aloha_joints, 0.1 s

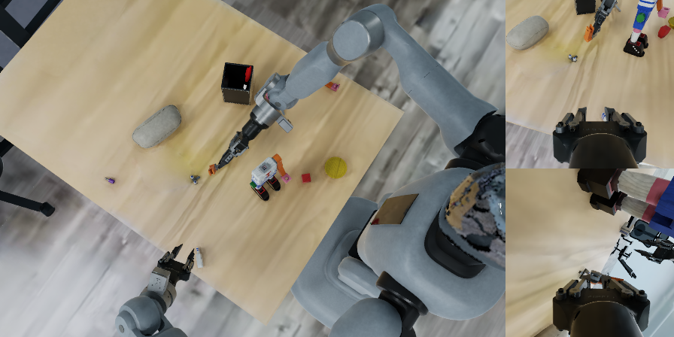R joints -157 -77 53 73 -24 -3 47, 522 60 58, 17 90 -40, -39 43 81, 20. L joints 30 -14 25 -85 -33 8 61, 453 322 88, 17 -59 -79, -97 -26 -1, 35. Camera 251 250 1356, 14 -18 -97, -82 -57 -1
[0.526, -0.247, 0.441, -1.485, -0.569, 0.143, 1.072, 0.34, -2.740, -1.344, 0.930, 1.274, -0.417, -0.052, 0.816, 0.20]

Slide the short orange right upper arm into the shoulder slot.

[0.525, -0.246, 0.442, -1.489, -0.567, 0.144, 1.071, 0.35, -2.745, -1.367, 0.938, 1.271, -0.514, -0.144, 0.793, 0.00]
